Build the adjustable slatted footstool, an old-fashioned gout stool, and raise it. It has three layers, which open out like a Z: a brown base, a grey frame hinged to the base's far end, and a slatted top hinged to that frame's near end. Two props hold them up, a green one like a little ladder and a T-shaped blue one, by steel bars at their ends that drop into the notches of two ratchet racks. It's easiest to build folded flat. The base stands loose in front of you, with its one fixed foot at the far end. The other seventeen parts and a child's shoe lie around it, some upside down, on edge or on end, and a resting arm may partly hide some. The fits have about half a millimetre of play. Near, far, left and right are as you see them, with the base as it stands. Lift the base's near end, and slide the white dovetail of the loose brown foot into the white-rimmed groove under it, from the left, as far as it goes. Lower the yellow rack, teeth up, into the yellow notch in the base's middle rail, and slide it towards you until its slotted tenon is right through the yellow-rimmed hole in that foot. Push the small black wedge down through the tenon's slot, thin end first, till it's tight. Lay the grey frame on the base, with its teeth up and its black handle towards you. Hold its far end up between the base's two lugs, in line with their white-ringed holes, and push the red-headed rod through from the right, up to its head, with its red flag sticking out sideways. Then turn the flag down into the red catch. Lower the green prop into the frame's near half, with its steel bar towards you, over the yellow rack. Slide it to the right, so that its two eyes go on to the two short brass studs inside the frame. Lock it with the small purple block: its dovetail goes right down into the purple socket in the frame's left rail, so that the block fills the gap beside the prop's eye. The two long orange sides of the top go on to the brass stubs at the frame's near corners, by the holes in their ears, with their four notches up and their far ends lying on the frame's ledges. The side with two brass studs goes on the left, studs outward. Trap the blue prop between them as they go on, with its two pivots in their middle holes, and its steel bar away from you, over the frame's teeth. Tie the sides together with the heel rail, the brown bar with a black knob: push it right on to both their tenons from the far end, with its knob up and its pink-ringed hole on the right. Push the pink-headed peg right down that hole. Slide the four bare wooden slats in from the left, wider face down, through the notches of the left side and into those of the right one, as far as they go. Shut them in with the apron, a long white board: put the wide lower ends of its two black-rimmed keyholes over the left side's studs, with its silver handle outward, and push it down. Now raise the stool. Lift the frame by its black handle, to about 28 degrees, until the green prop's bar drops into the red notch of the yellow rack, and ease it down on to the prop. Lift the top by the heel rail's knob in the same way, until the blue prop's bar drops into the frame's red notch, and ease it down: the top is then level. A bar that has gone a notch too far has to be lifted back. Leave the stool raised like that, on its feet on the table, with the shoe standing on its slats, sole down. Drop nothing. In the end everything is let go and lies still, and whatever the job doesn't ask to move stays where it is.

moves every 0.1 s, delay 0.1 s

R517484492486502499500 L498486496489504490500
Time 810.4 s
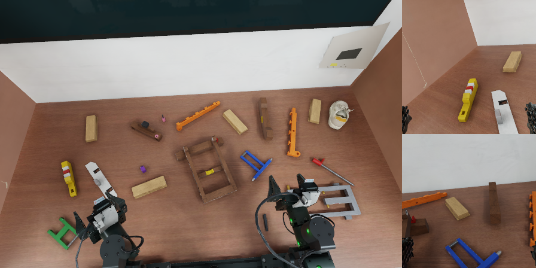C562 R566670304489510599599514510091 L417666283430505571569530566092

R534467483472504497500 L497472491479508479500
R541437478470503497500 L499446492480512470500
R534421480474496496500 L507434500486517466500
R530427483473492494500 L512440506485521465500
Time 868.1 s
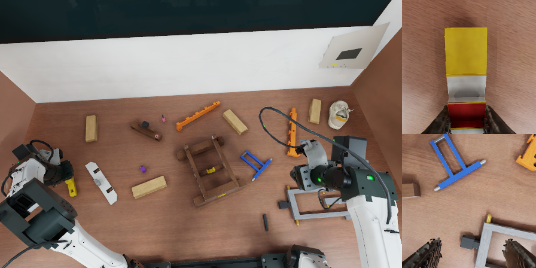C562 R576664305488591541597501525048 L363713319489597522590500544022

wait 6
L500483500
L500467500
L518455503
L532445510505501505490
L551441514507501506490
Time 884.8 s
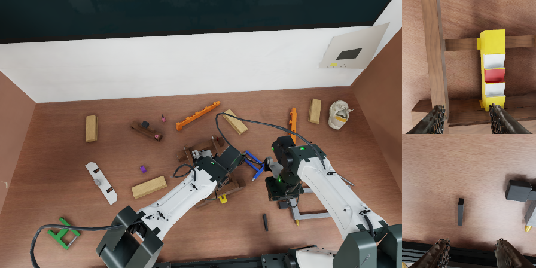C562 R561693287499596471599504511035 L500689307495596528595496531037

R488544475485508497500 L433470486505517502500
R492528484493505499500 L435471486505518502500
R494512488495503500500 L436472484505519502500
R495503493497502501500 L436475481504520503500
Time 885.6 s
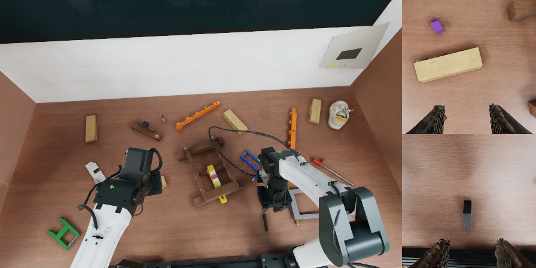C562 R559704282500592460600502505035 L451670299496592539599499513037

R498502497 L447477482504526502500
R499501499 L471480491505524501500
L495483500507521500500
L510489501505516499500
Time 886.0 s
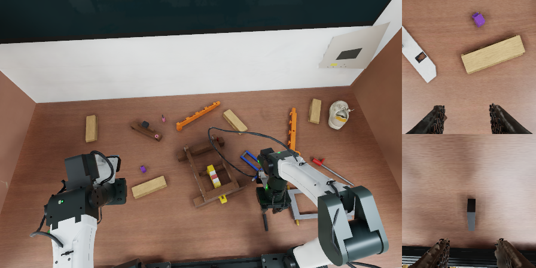C562 R558704281500591459600502504035 L436666295499592539600502498037

L510492500504510498500
L507492500504506498500
L506492500504504498500
L505492499503503498500
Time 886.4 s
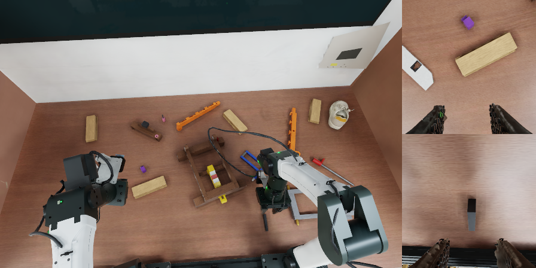C562 R558704281500591459600502504035 L437666295503592540600501491037

L503493499503501499500
L501496500
hold
hold
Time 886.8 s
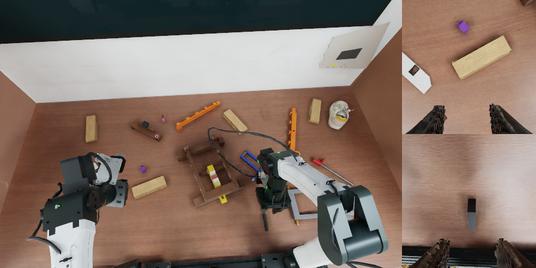C562 R558704281500591459600502504035 L438664294504591542599500490037

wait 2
R500507498498500499500
R500514496496499499500
R500513496496499499500
R501513493496500498500
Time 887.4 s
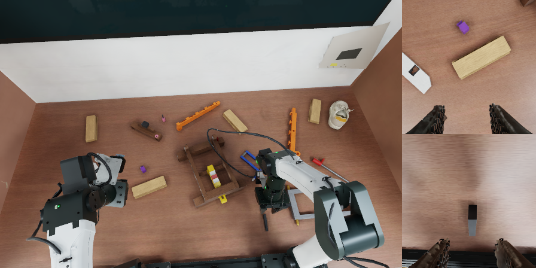C562 R558707281500590456600502505035 L438664294504591542599500490037

R501513492496500499500
R501513491495500498500
R501509492496500499500
R501508494497500499500
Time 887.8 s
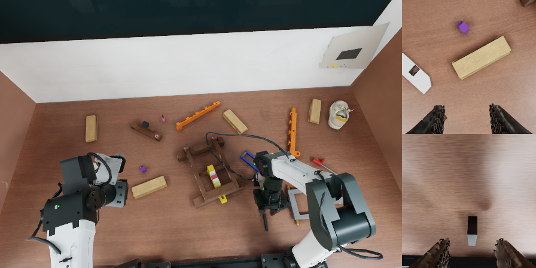C562 R558711280502588453600501505035 L438664295504591542599500490037

R501508494
R501509493496500499500
R501509492496500499500
R501510493496500499500
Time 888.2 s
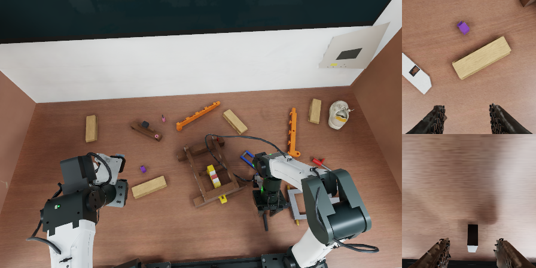C562 R558713279502587451600500506035 L438664295504591542599500490037

R501507494
R501504494
R501501495
R501501495
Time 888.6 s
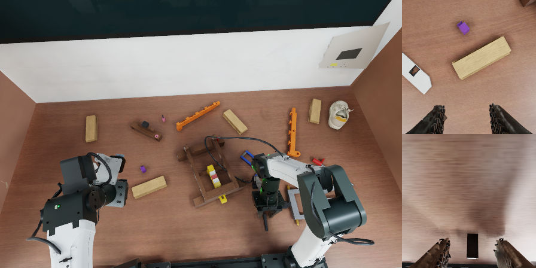C562 R558715278503586450600500506035 L438664295504591542599500490037

R501501496
R501500498
hold
hold
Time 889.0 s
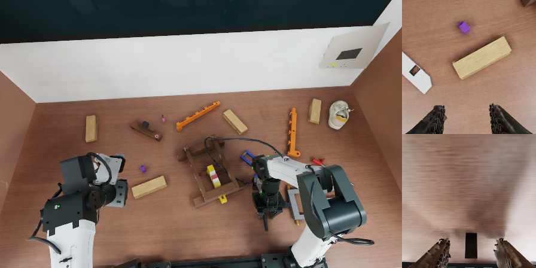C562 R558715278503586449600500506035 L438664295504591542600500490037

hold
R500500500500501500466
R500500500500500500466
R500500500500500500489
R500500500500500500494
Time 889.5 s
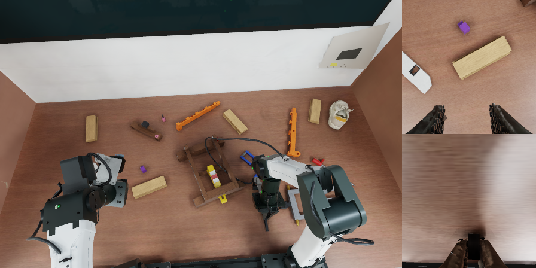C562 R558715278503586449600500506007 L438664295504591542600500490037

R500500500500500500494
R500500500500500500494
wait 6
R500485500 L520509501503515496500
R499469500501500500494 L540518502507529492500
R489465507516498503494 L558524500509541488500
R477468520533497507494 L569523500511548486500
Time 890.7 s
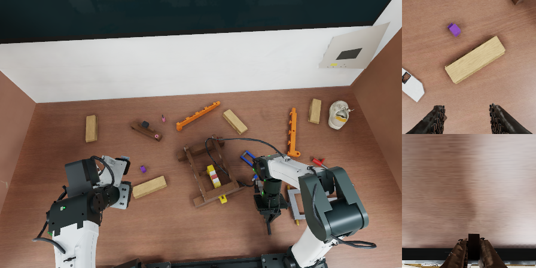C562 R558709275504586449600499506007 L444670295515588544596496474037

R469472519543495509494 L573521500512552485500
R468475511543496510494 L573520498513553484500
R468477509544497509494 L573522497513553483500
R470476510544498509494 L573522495513552483500
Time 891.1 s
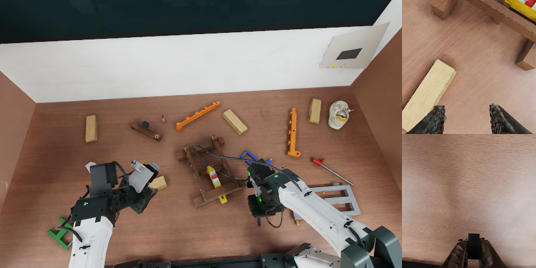C562 R545701280491600498598510519007 L464679297547579539572491431037

R473476511545500507494 L573520493513552483500
R477476513546502507494 L571519492513552483500
R480476515547504507494 L569520491513551482500
R483475517548506507494 L568518492514551481500
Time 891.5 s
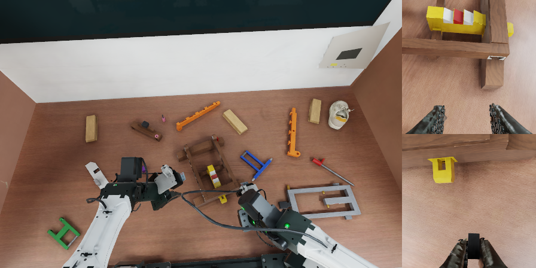C562 R531694281472586543593513535007 L485690296572569514528490404037

R485473520550508507494 L548504497513536484500
R487471522551509507494 L528491502512521488500
R496481523543510504494 L514485504510511491500
R504495524535510498494 L511487504507507493500
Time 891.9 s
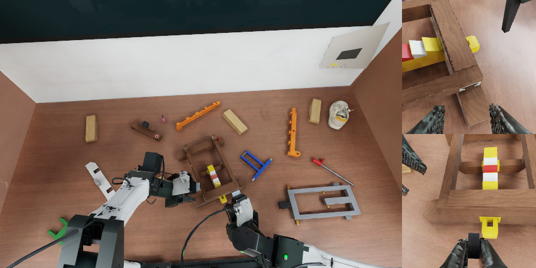C562 R518686284456547576589516542007 L494694294579561498501496400037

R511510522522509491494 L510490503504506494500
R513522518511506486494 L509491502503505495500
R510520516505505489494 L507494501502503496500
R506517516503504492494 L504497499
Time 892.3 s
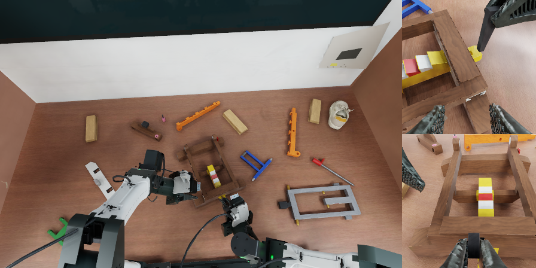C562 R518692290461536585592506539007 L496691295581558497497500400037

R505511510502502494494 L502499499
R504506506501501495494
R503500504501501497494
R502498504
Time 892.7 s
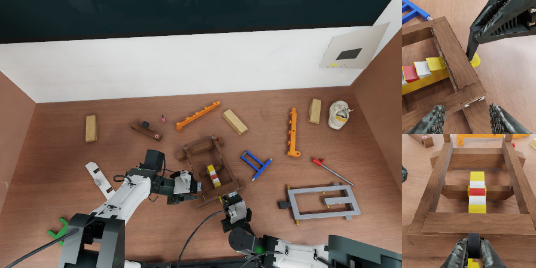C562 R518695291464537585592502539007 L497691295582557497496500400037

R502497504
R502497504
R501497503
R500497502
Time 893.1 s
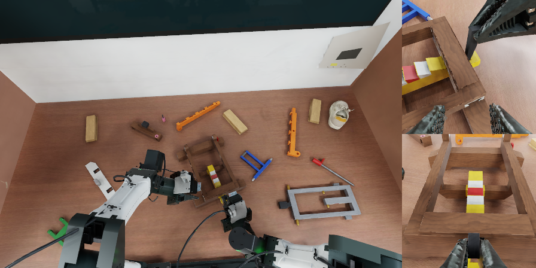C562 R519696292464537586592500538007 L497691295582557497496500400037

R500497502
R500497502
R500497502
R499497501
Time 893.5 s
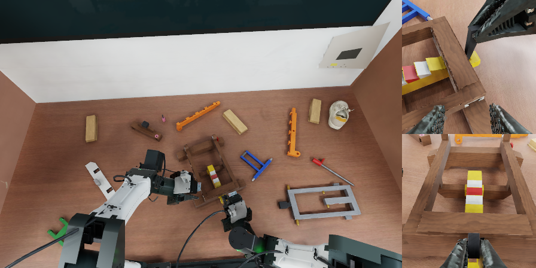C562 R519696292465537586592500538007 L497691295582557497496500400037

R499497501
R499497501
R499497501
R499498501
R499498500
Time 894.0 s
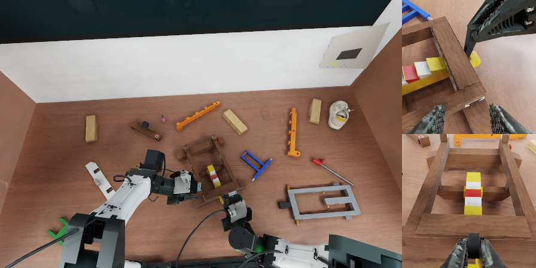C562 R519695292465537586593500537007 L497691295582557497496500400037

hold
hold
hold
hold
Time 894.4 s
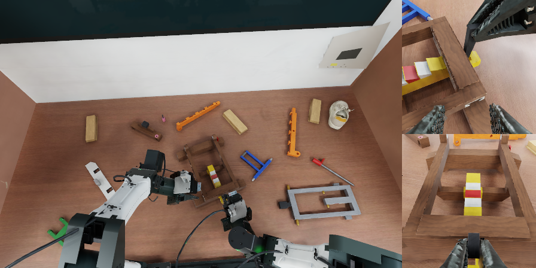C562 R519695292465537586593500537007 L497691295582557497496500400037

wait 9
R500503499499500500494
R500506499498500500494
R501509498497500500494
R501512497496500499494
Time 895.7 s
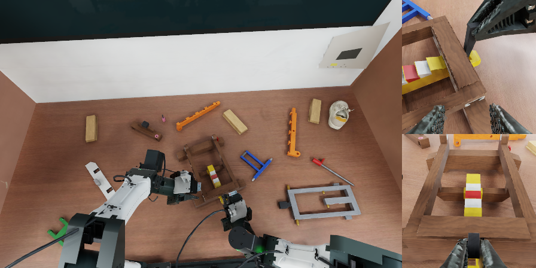C562 R519695292465537586593500537007 L496691295582557497496500400037

R501514496496499498494
R501512497496499498494
R500509498497499499494
R500508498
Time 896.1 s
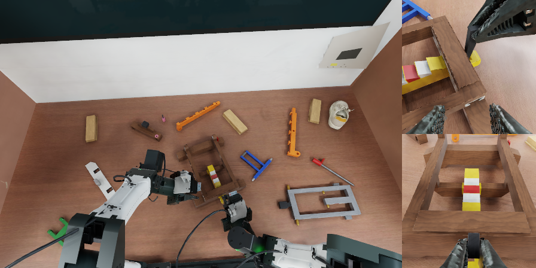C562 R520696292466538586593500536007 L496691295582557497496500400037

R499508497497499499494
R499508497497499499494
R499508497
R500508497
R501507497
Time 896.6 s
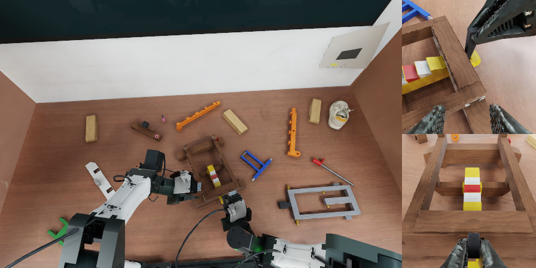C562 R519698292467540585593501536007 L496691295582557497496500400037

R501503498
R501502498
R501502499
R501502499
R501502499
R501502499
R501502499
R501502499
R501502499
R501502499
R501502499
R502502499
R502501499
R502501499
R501501499
R501501499
hold
R500507502497499499494
R498514505494498498494
R498519504491497496494
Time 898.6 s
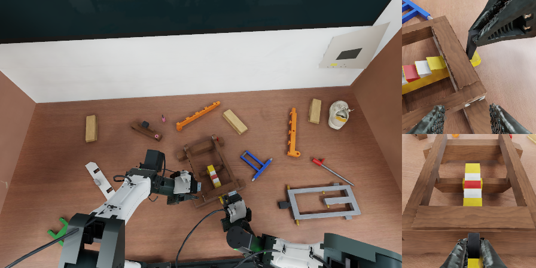C562 R519699292466541584593502537007 L496691295582557497496500400037

R498521503491497495494
R500520500492498494494
R503522496492498493494
R506523494492497492494
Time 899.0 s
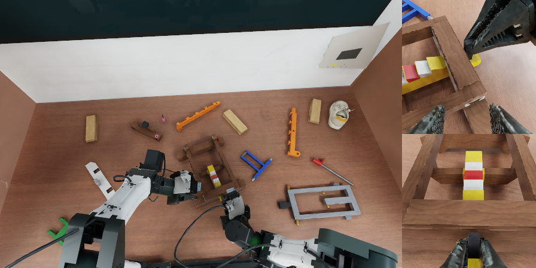C562 R519702294467547582593501537007 L496691295582557497496500400037

R507524493492497492494
R508526492492497492494
R509524491493497492494
R509525490492497492494
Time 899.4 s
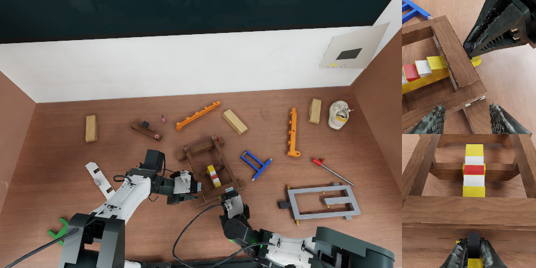C562 R519703294467549581593500538007 L496691295582557497496500400037

R509524490492497492494
R510527489491497491494
R511528489491496490494
R512528489491497491494
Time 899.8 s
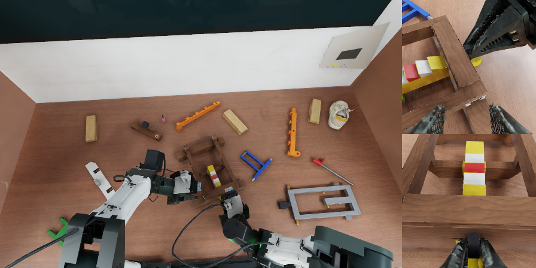C562 R519704294467550580593500538007 L496691295582557497496500400037

R511527488492496491494
R511526488492496491494
R511525488492496491494
R511525489492497492494
R511526488492497491494
R511526488492497491494
R512526489492497491494
R504510496497499498516
R496495503501500504516
R497495503501501503512
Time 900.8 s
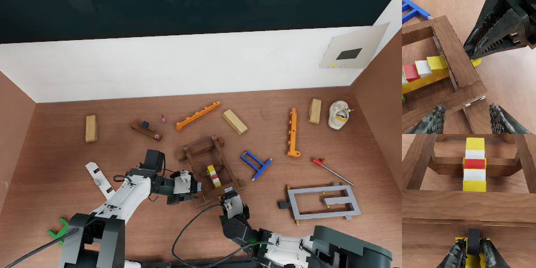C562 R520706293468552579592498539021 L496691295582557497496500400037

R494492505502501504500
R494492505502501504500
R494492505502501504500
R494492505502501503500
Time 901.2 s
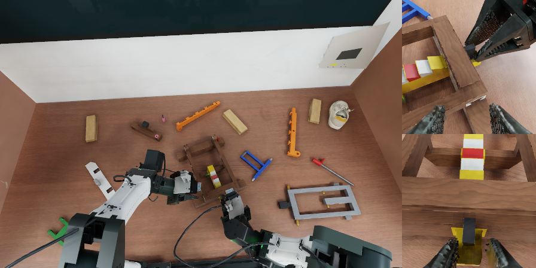C562 R520706292467552579592499539022 L496691295582557497496500400037

R494492505502501503500
R494492505502501503500
R494493505502501503500
R495493504502501503500
R496495504
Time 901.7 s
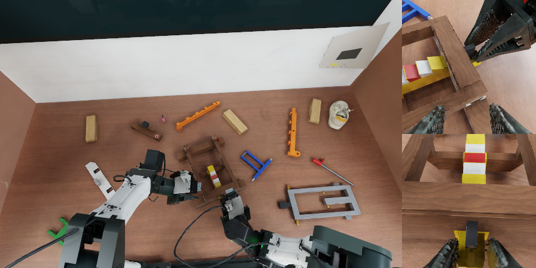C562 R519705293466551579592501539022 L496691295582557497496500400037

R498497503
R499498502
hold
hold
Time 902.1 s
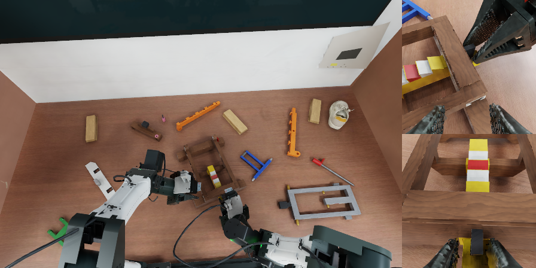C562 R518705293465550579592501539022 L496691295582557497496500400037

hold
R504488494505502501500
R507476486510503503500
R523468487509512506500
R542469493505522507500
R562473504499535510500
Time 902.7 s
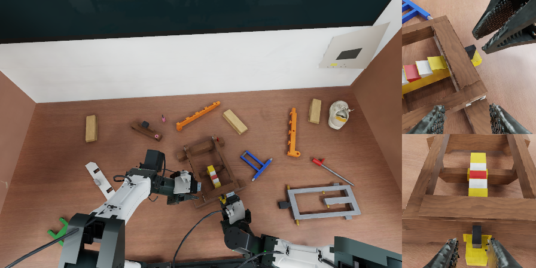C562 R524698289472547584594497533022 L496691295582557497496500400037

R569473511496544516500
R570473516496550522500
R571477517496553524500
R571485515496552523500
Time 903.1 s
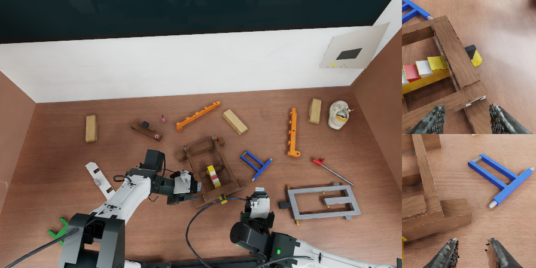C562 R549692293512554583599501485022 L496691295582557497496500400037

R570491513495550521500
R569498511493548520500
R568503509490545517500
R566509507488543516500
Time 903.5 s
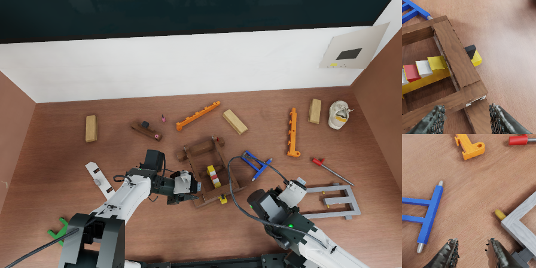C562 R575689299547563561571514431022 L496691295582557497496500400037

R565513506486541515500
R563518506487540515500
R562521507488540515500
R546532504492528511500
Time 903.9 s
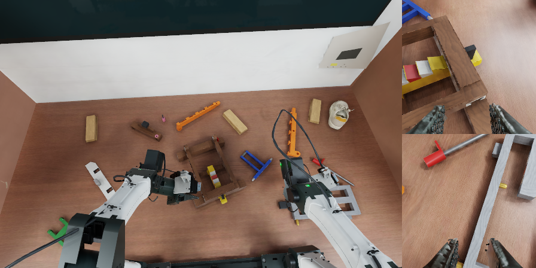C562 R600693303560577521525506403022 L496691295582557497496500400037

R530541503496517508500
R512531498498506505500
R503518493497502504500
R498508491497500503500
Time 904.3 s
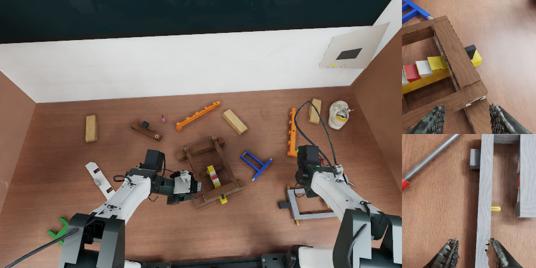C562 R608702306559580511511506401022 L496691295582557497496500400037

R497508491497500502500
R498507491497500502500
R498507491497500502500
R498507492497500502500
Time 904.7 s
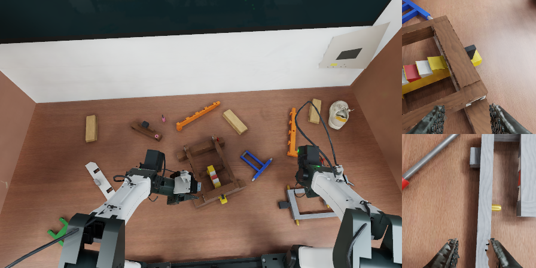C562 R608703305558581510510505401022 L496691295582557497496500400037

R498505494
R499503496
R500502497
R500501498
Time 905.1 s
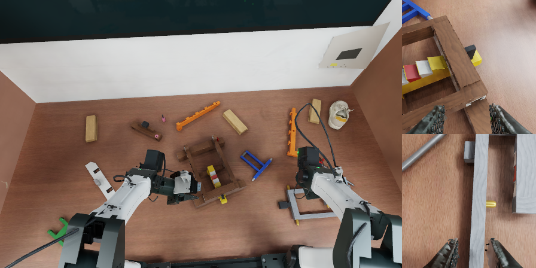C562 R608704304557582509510504401022 L496691295582557497496500400037

hold
hold
hold
hold
R502507500499501500518
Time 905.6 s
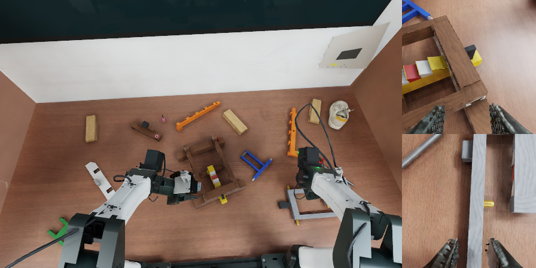C562 R608704304557582509510504401022 L496691295582557497496500400037

R505514500499501501518
R506518500499502502509
R505516500
R504513502499500502500
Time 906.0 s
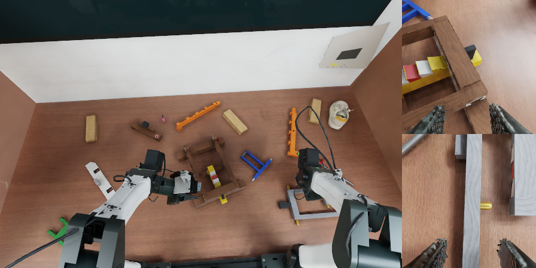C562 R610709303556583506508502400040 L496691295582557497496500400037

R502508502
R502506503
R503505504500500500500
R503507502
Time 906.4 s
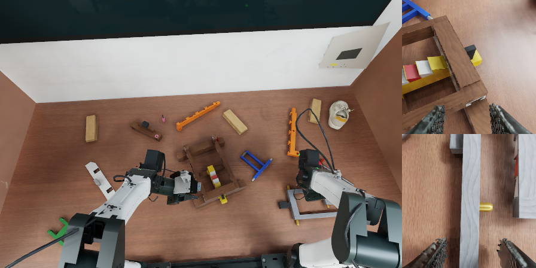C562 R610712303555584504507500400040 L496691295582557497496500400037

R503508503500500501500
R504507504
R503505503
R501502502
